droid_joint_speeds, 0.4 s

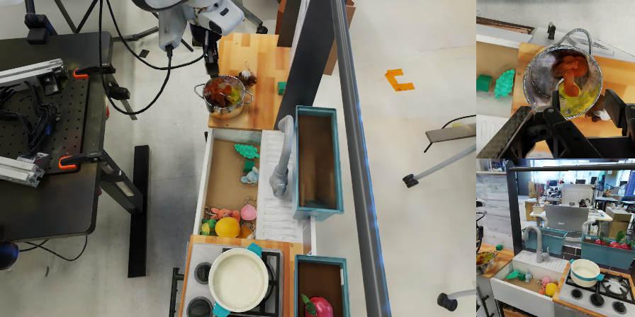R joints 8 41 4 -108 -3 152 10, 621 136 155, 3 3 -100, -6 100 2, 48. Camera 647 -460 779, 3 45 -89, 100 -8 -1

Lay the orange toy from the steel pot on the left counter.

[0.00, 0.05, -0.01, -0.02, 0.00, 0.07, 0.00, 0.44]
